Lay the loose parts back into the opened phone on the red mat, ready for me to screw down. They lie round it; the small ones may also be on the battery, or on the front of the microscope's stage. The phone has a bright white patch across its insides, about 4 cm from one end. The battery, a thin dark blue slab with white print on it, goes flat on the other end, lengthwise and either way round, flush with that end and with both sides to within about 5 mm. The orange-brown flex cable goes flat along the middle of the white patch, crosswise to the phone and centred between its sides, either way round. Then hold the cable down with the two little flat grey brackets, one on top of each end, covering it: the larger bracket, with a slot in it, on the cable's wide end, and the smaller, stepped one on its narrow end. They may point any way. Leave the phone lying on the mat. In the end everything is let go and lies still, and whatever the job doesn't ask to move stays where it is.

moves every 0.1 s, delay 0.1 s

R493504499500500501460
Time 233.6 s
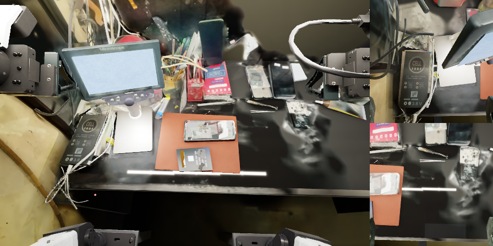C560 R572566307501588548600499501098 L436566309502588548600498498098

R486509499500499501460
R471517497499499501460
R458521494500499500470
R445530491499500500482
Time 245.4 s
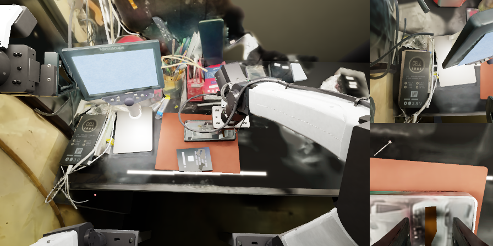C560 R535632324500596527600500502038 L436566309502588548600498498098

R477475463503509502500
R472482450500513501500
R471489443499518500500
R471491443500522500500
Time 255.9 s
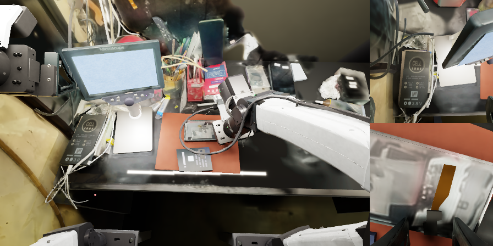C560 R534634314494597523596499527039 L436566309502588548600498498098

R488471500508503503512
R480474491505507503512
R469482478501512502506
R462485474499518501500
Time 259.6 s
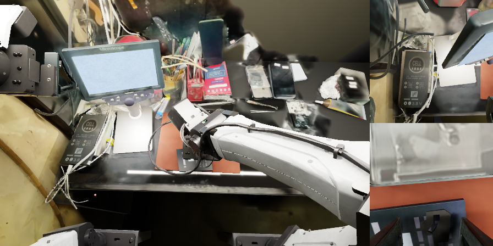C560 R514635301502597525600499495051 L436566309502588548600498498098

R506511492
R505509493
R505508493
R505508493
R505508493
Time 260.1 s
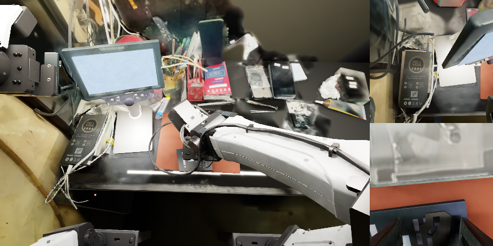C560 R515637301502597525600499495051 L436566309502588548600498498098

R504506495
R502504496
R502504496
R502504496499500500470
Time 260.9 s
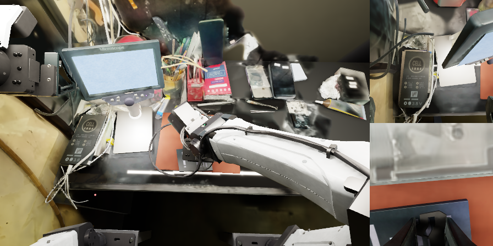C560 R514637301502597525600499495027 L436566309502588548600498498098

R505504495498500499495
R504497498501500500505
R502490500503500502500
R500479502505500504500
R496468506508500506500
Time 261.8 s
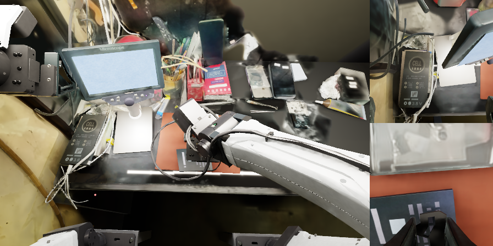C560 R517631300500596528600500498027 L436566309502588548600498498098

R526477549501462499500
R527483550499453498500
R523491547498448498500
R519496543498446500500
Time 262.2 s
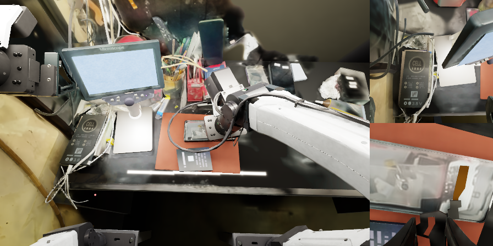C560 R530627315496597525597498524027 L436566309502588548600498498098

R508496531500452502500
R500496522501458504500
R494494513503470504500
R492493510503480504500
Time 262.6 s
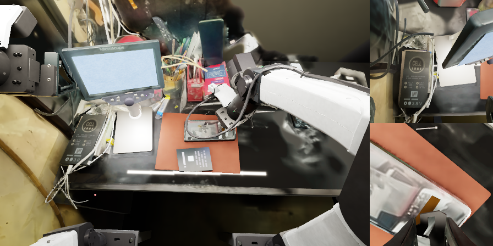C560 R536630323489598516580499560027 L436566309502588548600498498098

R494492508503489504500
R495491509502494504500
R496491509502496504500
R496491509502497504500
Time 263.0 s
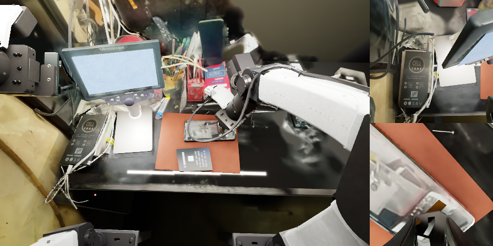C560 R535630323487598515573499569027 L436566309502588548600498498098

R497490509503497504500
R497492507502498504500
R498495504501499502500
R498497502
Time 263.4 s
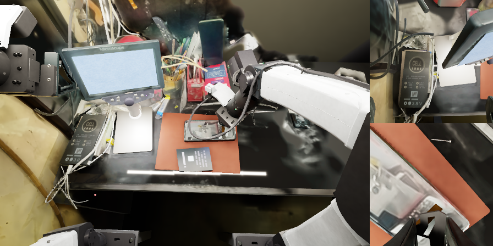C560 R534628325484597516571500570027 L436566309502588548600498498098

hold
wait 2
R500503500
R500507501
R501512501
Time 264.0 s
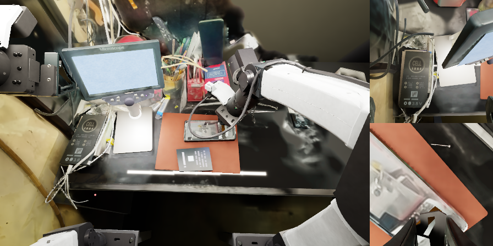C560 R534628325483597517571500570027 L436566309502588548600498498098

R501515501
R501516499
R502517496
R503517493
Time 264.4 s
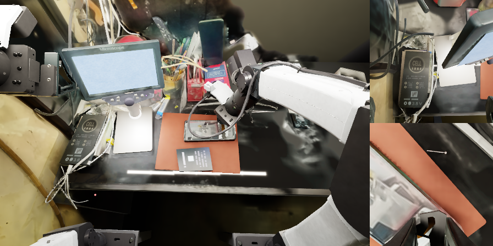C560 R533630327483597518571499570027 L436566309502588548600498498098

R503516493
R503513493
R502511493
R503510493
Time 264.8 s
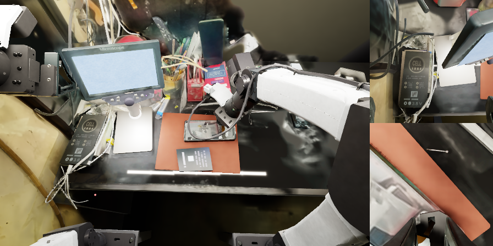C560 R533632327483597518571500570027 L436566309502588548600498498098

R503509494
R503509494
R502509494
R502507495
R502504497
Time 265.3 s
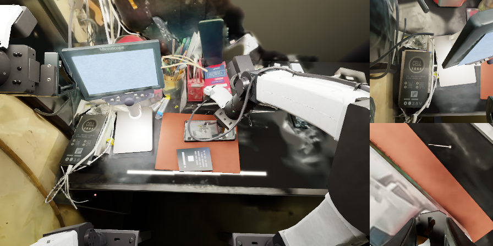C560 R534634326483597517571500570027 L436566309502588548600498498098

R501502499
hold
hold
hold
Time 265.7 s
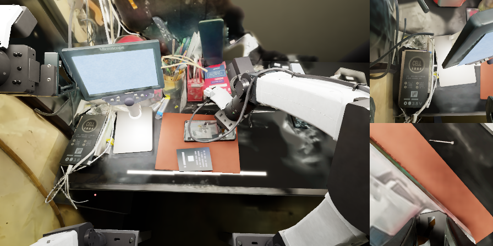C560 R534634326483597516571500570027 L436566309502588548600498498098

R500500500500500500530
R500500500500500500530
R500500500500500500516
hold
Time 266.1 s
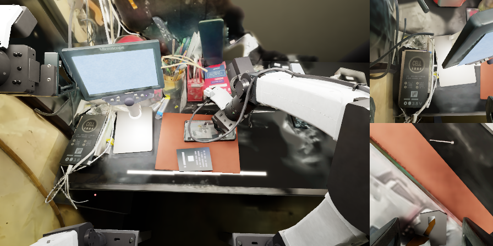C560 R534634325483597516571500570055 L436566309502588548600498498098

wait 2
R500495501502500501500
R500490502504500501500
R499481504506500502500
R497472505508499503500
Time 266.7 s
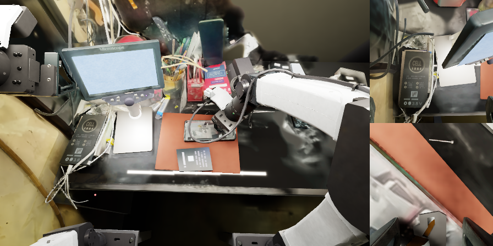C560 R534635326483597517571500570056 L436566309502588548600498498098

R489467496510493504536
R481467485510486505536
R467474468508475507517
R454480455507466508500
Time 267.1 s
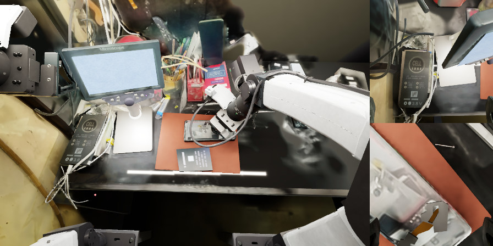C560 R532629323480595522567497574091 L436566309502588548600498498098

R446486446505458509500
R444489443503455510500
R449496448501455509500
R455503450500457507500
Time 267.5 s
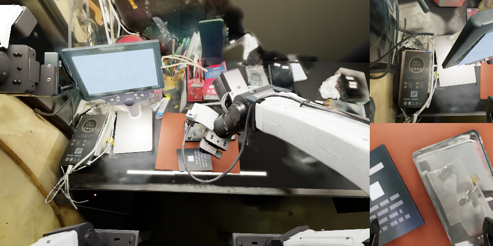C560 R515628305464593510527500596091 L436566309502588548600498498098

R468510463500465505500
R479516474499472503500
R489517486499483502500
R493513492500489502500
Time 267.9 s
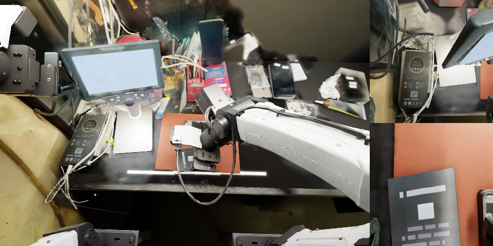C560 R508632297461592499499501600091 L436566309502588548600498498098

R494505494500494502500
R494501495499496502500
R494499495499497502500
R494498495499497502500
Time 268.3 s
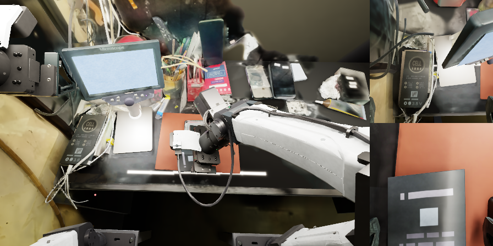C560 R508635296461592497494501600091 L436566309502588548600498498098

R494498496500497502500
R494498496500498502500
R495498497
R497498497
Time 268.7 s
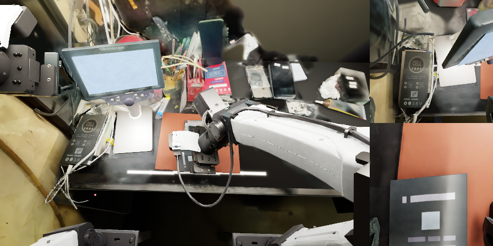C560 R507635296460591496492501600091 L436566309502588548600498498098

R499498498
hold
hold
hold
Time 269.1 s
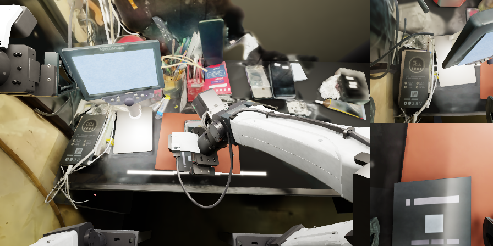C560 R507635295459591495492501600091 L436566309502588548600498498098

R500498501
R500498501
R500498501
R500498501
R500498501
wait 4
R500502500
R500504500
R501507500
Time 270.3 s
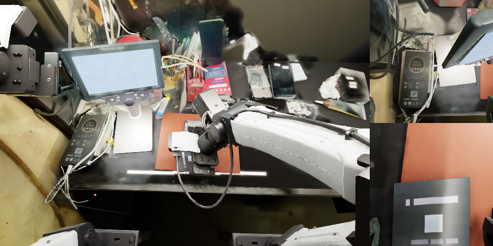C560 R507635295459591496492501600091 L436566309502588548600498498098

R501509500
R501510500
R501511499
R501511499
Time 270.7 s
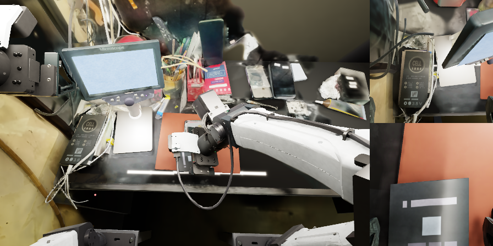C560 R506636296458591498492499600091 L436566309502588548600498498098

R502511498497499498500
R502511498497499498500
R502510498497500498500
R502509499
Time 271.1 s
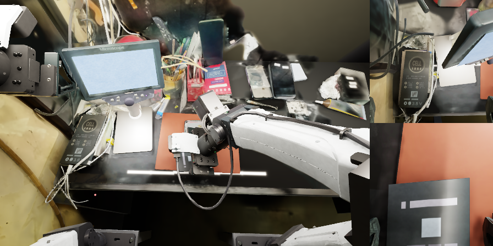C560 R506636296458591498492499600091 L436566309502588548600498498098

R502508499
R502508498
R501506499
R501504500
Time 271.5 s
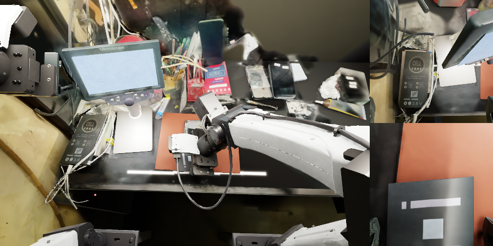C560 R507638295459591496492501600091 L436566309502588548600498498098

R501502500
hold
hold
hold
R500500501500500500476
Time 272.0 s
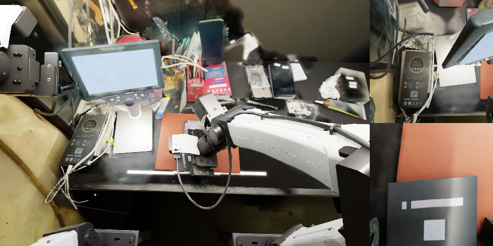C560 R507638295459591495492501600091 L436566309502588548600498498098

R500500501500500500476
R500500501500499500488
R500500500500499500493
R500500500500499500493
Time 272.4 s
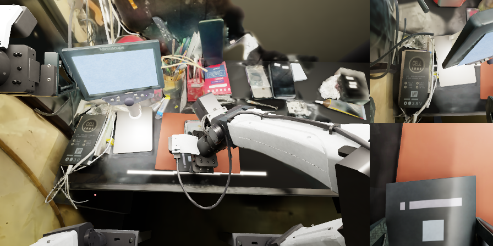C560 R507638295459591495492501600074 L436566309502588548600498498098

R499500500500499500493
R498493502502500502490
R496485504504500504490
R494474506507500506504
R492463508509500508500
R497458513507500507490
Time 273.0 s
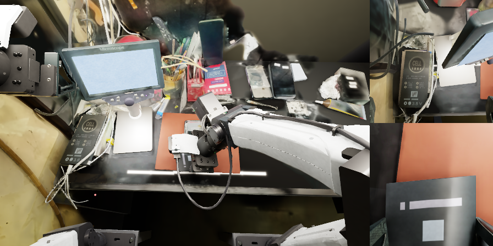C560 R506637296458591497491499600074 L436566309502588548600498498098

R502459517504501504490
R509468536503502502504
R515474552502503501500
R518488559501504499490
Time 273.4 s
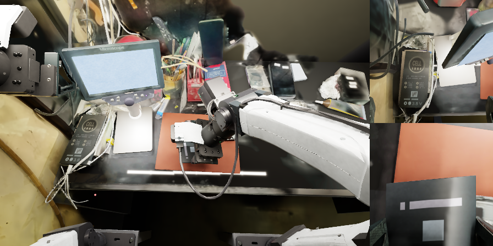C560 R509627302457590498493499600074 L436566309502588548600498498098

R519498557499503499490
R512501541500502499504
R507501528
R502498513502500501490
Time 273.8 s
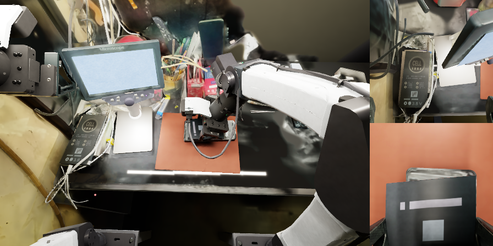C560 R515629318459591497498502600074 L436566309502588548600498498098

R500497508
R499496505501500501504
R499495505
R499493506502501501490
